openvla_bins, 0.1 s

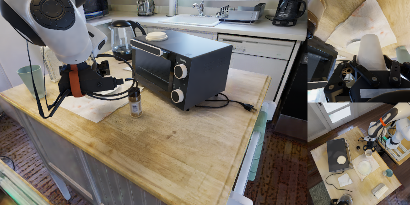R -218 -81 653, -14 23 96, -97 16 -18, 76. Camera 405, -4 -84 -54

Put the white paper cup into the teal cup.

128 128 128 128 128 128 221
